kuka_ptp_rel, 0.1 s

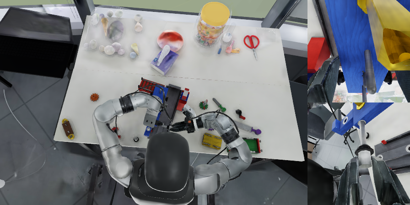R joints -49 -60 35 -9 78 58 50, 214 -37 118, -17 91 -38, 72 -15 -68, 15. L joints -101 49 -78 -1 17 -37 -74, 303 45 132, 32 -4 -95, 22 98 3, 61. Camera -41 37 993, 39 2 -92, 9 -100 2

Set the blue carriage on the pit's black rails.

R: PTP_REL {A1 -0.23, A2 0.37, A3 0.05, A4 0.07, A5 0.39, A6 0.32, A7 -0.65}
R: GRIP(0.0)
L: PTP_REL {A1 -0.06, A2 0.08, A3 -0.10, A4 0.09, A5 0.02, A6 -0.14, A7 -0.13}
L: GRIP(47.5)
